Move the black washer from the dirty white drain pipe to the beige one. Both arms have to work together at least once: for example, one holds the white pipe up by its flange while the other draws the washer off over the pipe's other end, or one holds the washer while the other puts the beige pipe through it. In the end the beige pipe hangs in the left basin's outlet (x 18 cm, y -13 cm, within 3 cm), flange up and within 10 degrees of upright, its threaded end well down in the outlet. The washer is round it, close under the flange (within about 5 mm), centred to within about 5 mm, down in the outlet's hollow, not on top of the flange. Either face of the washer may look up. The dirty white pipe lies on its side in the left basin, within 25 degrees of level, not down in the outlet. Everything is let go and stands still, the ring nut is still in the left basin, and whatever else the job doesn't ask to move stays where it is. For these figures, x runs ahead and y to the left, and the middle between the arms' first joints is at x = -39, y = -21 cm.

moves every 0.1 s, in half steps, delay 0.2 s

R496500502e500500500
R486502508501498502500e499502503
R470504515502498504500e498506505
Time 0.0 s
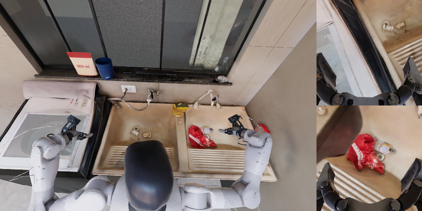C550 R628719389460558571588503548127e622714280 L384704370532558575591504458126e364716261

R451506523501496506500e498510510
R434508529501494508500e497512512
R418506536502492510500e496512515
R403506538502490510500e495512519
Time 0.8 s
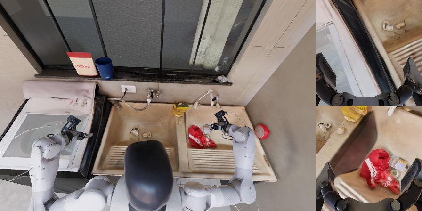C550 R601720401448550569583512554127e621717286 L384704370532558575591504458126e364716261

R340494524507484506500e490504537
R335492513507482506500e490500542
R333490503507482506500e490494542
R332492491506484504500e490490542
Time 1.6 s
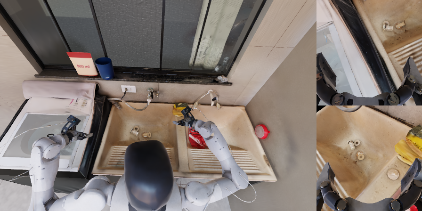C550 R538717405431538561570514570127e617717301 L384704370532558575591504458126e364716261

R380508445507486497500e489470531
R395512444507486495500e490470528
R411514445508488494500e489470525
R427514447508490494500e491470519
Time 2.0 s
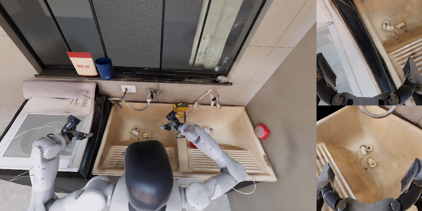C550 R512718396425535557563509577127e615712307 L384704370532558575591504458126e364716261

R442516451507492495500e492472517
R454516459507494495500e493476514
R465514465505494496500e494480511
R475510474503496497500e496484506
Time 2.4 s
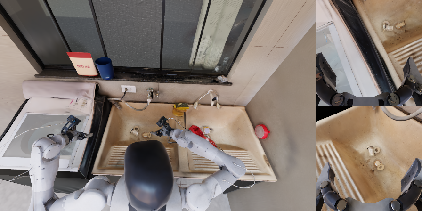C550 R498720387423534554558502581127e613706311 L384704370532558575591504458126e364716261

R487506486e497490503
R494504492e499496503
R497502497
hold
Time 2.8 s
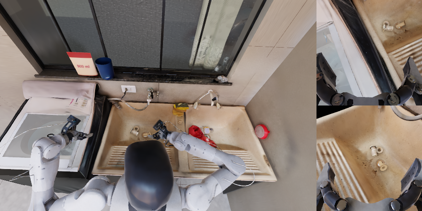C550 R494722382423534553557500582127e612704312 L384704370532558575591504458126e364716261

R500500500
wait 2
L503500501e501500502
L507502506e500502504
L514502511502504499500e499504512
L524502516501506497500e496504517
L530502519501506497500e497504523
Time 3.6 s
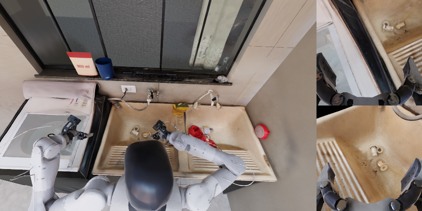C550 R493722382423535553557500582127e612703313 L385704371533557575590504457126e364716262

L537504525501508497500e497504528
L545504528501510497500e497504532
L550502530504510498500e496504535
L556502532504510498500e497502538
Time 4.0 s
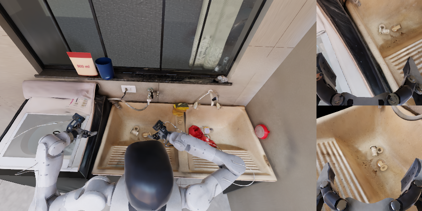C550 R493722382423535553557500582127e612703313 L392705375538556574588503453126e364717266

L560502533503512501500e496498541
L564500531503512501500e496494545
L566500530503512503500e496492545
L567500528502512505500e496488545
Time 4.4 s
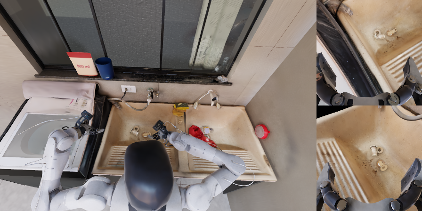C550 R493722382423535553557500582127e612703313 L403705382543554572585503447126e363717274

L567500528502512505500e496482545
L564500527503512507500e497480543
L560502522504510509500e498478540
L555502522505508511500e498474536
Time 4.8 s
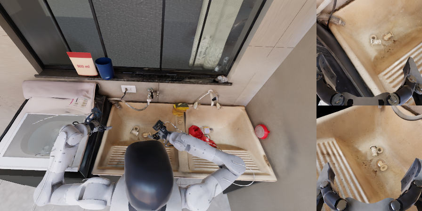C550 R493722382423535553557500582127e612703313 L416706388547554569580507440126e362715283

L552504519505508511500e497470534
L545504518503506512500e498468529
L535506515504504514500e498466525
L526504515506502515500e497466519
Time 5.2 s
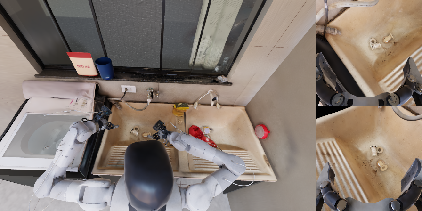C550 R493722382423535553557500582127e612703313 L426706392547556569576514436126e362709290

L520508515506500513500e497466514
L513508514506500513500e499466512
L506508513504498514500e499468507
L501506513506496513500e498470505
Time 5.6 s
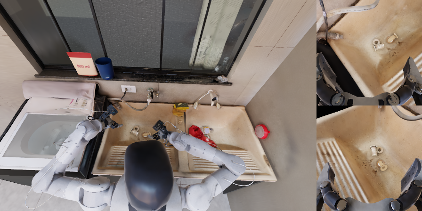C550 R493722382423535553557500582127e612703313 L431707395542557570573524437126e361703294

L494506511505496511500e498472501
L491506508505496511500e498474496
L485504511506496508500e498478495
L486504508505496507500e499480494
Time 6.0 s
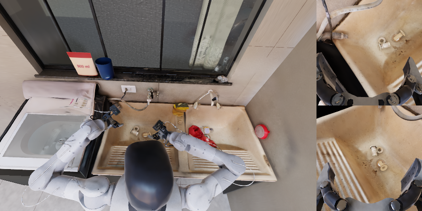C550 R493722382423535553557500582127e612703313 L431709398536558573573532439126e361697294

L482506510503494507500e499482494
L484504507503494507500e499484494
L485502506504494505500e499488492
L486502504504496505500e499492492
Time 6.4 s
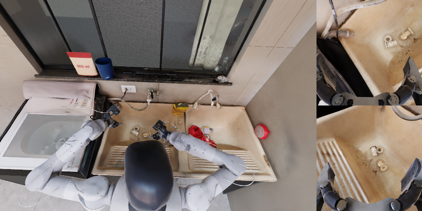C550 R493722382423535553557500582127e612703313 L428710400530557576573538443126e361693293

L488502503e499494494
L490500502501498502500e500496496
L495500502e498496496
Le499498498
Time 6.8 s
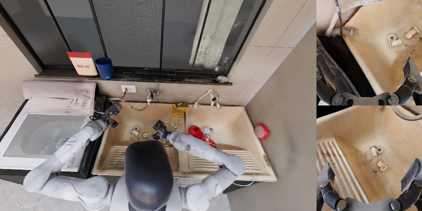C550 R493722382423535553557500582127e612703313 L426710401527556578573541445126e360691292

hold
hold
hold
hold
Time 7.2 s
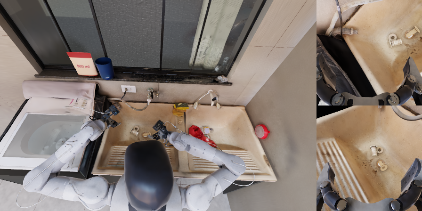C550 R493722382423535553557500582127e612703312 L425710401526556578573541446126e360691292

R500500500500498500487 L508524514500506504494
R500500500500498500487 L518550527496510511494
R501500502500502500492 L527570527492514512500
L519546518494510507500
R497500497500498500487 L517546519494508507495
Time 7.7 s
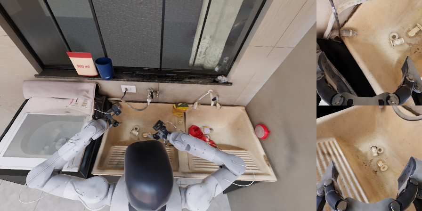C550 R493722382423534553557500583115e612703312 L427716405527558577568545442121e361693296

R497500499500498500487 L523554527494512511495
R501500502500500500492 L530570528491514510500
L518546521494508507500
R500500500500500500487 L517546519494510507494
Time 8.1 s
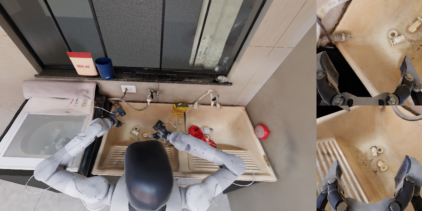C550 R493722382422534553556500583103e612703312 L431726410528563573560547436117e364696304

R500500500500500500487 L522554525494512511494
R500500500500500500492 L525568528492514512500
L518546516494508507500
R500500500500500500487 L514546516492508508494
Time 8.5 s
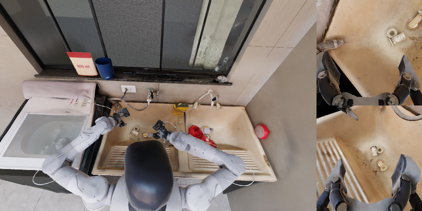C550 R493722382422534553556500583090e612703313 L435736415530567568552549430111e367699311

R500500500500500500487 L519556522492514512494
R500500500500500500492 L522562525492516512500
L519564522493516514494
L516568521492518517494
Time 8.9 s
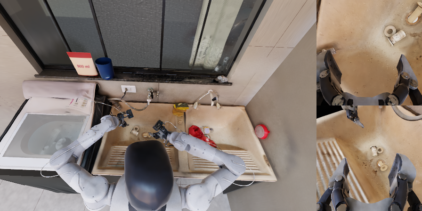C550 R493722382422534553556500583078e612703313 L439746419530572562542549423106e372703318

L514558516493514514500
L511556515491516515494
L511564515490522517495
L507548510493514514500
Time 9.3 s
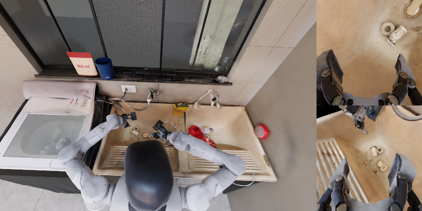C550 R493722382422534553556500583077e612703313 L442758423529578555527549417099e378706325

L502550505491514515495
L502560505490524522495
L499570503489526525492
L496568500488526523494
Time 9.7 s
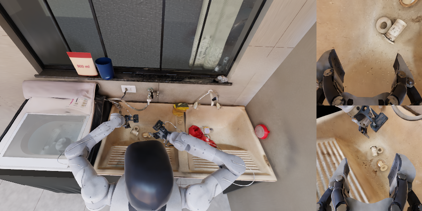C550 R493722382422534553556500583077e612703313 L443770425526585547509546412093e384707330

L493566499487526525492
L492566497487526525495e548484536
L497538499493514514500e531476526
L487532501494512516495
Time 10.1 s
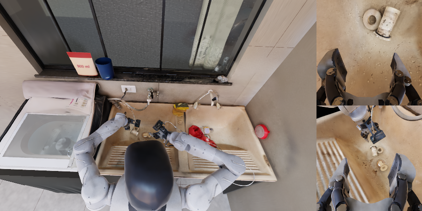C550 R493722382422534553556500583077e612703313 L442784425519592535483538409084e392709336

L493538499492518517495
L498542496492518517500
L497524499496508511500e527482517
L497518499497506508495e524476516
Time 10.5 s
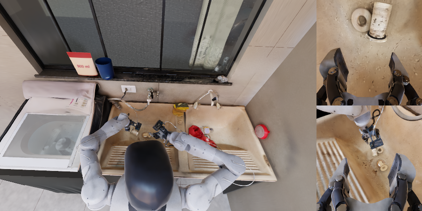C550 R493722382422534553556500583077e612703313 L441792425512595528469530410079e399706341

L492516501498510510495
L494520501498508510500
L496516500497506508500
L499514498496506506500e525486511
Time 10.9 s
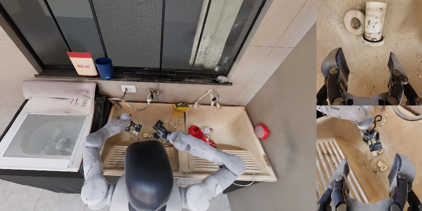C550 R493722382422534553556500583077e612703313 L441796425508596525462526411074e404704344

L498514496497506503500e525482511
L494508501499506507500
L494510501499504507500
L500510500498504505500
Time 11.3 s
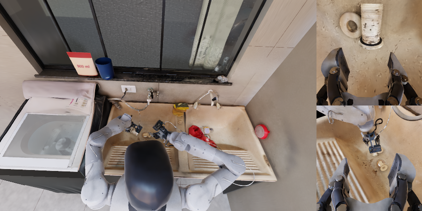C550 R493722382422534553556500583077e612703313 L441799424506597523457523413074e408703345

L499508498
L499504498e513488505
Le511488504
L496498502
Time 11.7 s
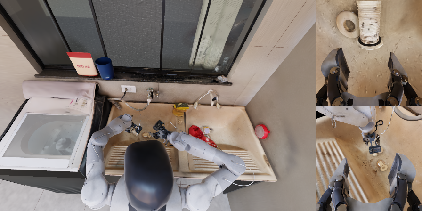C550 R493722382422534553556500583077e612703313 L441801424504598521456521413074e411703346

hold
hold
hold
hold
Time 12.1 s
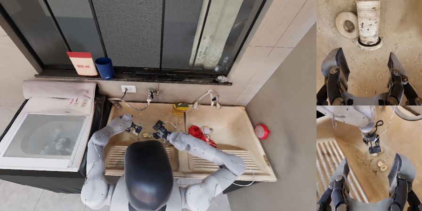C550 R493722382422534553556500583077e612703313 L440800425503598522455521413074e412702347

L501520502497500499500
L502534505497502497500
L499540503495502498500
L495532504
L495524504
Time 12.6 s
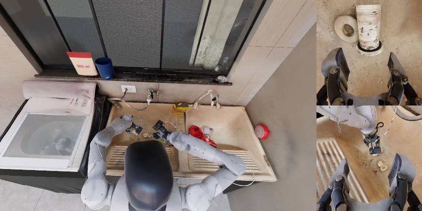C550 R493722382422534553556500583077e612703313 L441804425505598520454520413074e415705347

L499522503
L501518502e525508502
L501516502e522506501
L493510503
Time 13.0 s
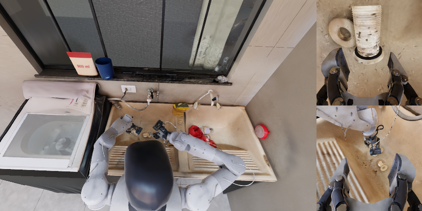C550 R493722382422534553556500583077e612703313 L441809426506598519455519413074e420709347

L497510503
L500514500
L500514500
L500508500500500500466
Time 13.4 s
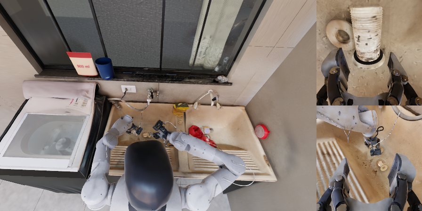C550 R493722382422534553556500583077e612703313 L441811426505598519455519413074e423711347

L500504500500500500466
L500502500500500500478
L502502499500500500481
L502502499500500500481
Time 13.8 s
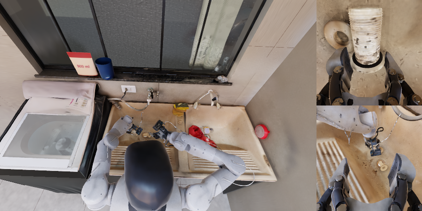C550 R493722382422534553556500583077e612703313 L441812427505598519455519413060e423712347

L502502499500500500481
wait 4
R496500502 L510474493496500491490
R495500502 L521446489495500483490
R493498503501500502500 L520428496496500480490
R493498505502500504500 L522426495496500482490
R492500506502498504500 L523426492498500481490
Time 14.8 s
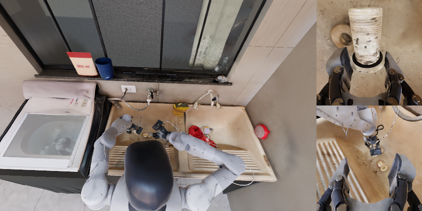C550 R492722382422534553556500583077e612703313 L443807425513598516456520412060e419707347

R491502504 L522430495498502481490
R491502504501500502500 L519430494503502481490e464438492
R489502505503500503500 L518428490510500483490e452432486
R491502504 L504438489510500489490
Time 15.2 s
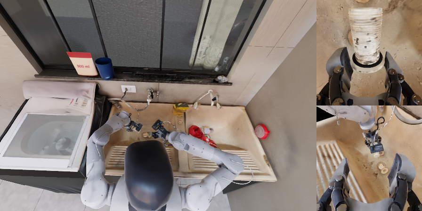C550 R491721383421532553556500583077e611704314 L448793423527595514459524412060e411697346

R491504504501498502500 L507436486514500487490
R488500507502498504500 L512428484521500484490
R490502507 L511438486519502488490
R489502505502500504500 L512440484520502487490
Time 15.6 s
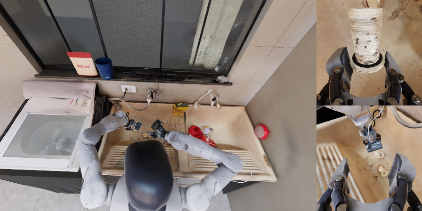C550 R489721384420529553555499584077e610704316 L450781420535591523463537415060e400687342

R487502506 L512430484527500486490
R491504504501498502500 L507440486521500489490
R491502504502498504500 L511438484520502487490
R488502507 L508430483527500486490
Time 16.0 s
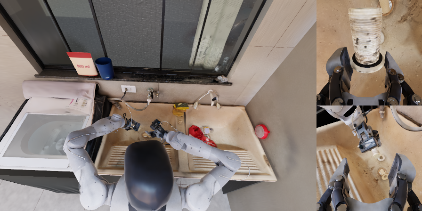C550 R486721385419526552554499584077e608705318 L452768417544581538467554423060e387680333

R489502505501498502500 L507440486521500489490
R490500507502498504500 L512442484521500489490
R488502507502500505500 L511430484527500486490
R489504505 L509442485521500489490
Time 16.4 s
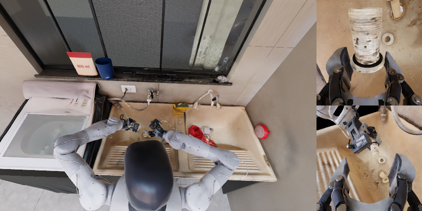C550 R484721386418524552554499584077e607705320 L453758414550571549472567431060e380679326

R488504503501498502500 L507440486521500489490
R485500506502498504500 L510430483527500486490
R487502506 L507440486523500488490
R487502506502498504500 L508442483521500489490
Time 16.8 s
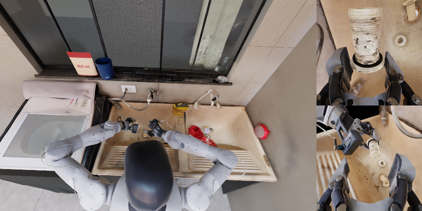C550 R482720387417521552553500585077e606706321 L455746411555557561479580444060e373679318

R486500508 L508430483527500488490
R490504507501500502500 L509444485522500490490
R487502506502500504500 L508454488523502497490
R484502507502498505500 L508448488529502501490
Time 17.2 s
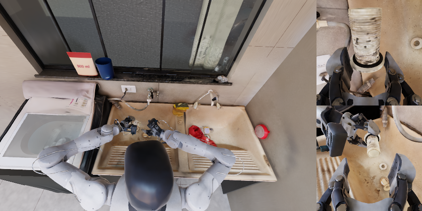C550 R479720388416518551552500585077e604707323 L456734408559542569486590458060e368680311

R489502505 L504464489518500501490
R490504507502498504500 L507476490518502507490
R484500507 L506472493529504516490
R480504509502498504500 L509472490530504519490
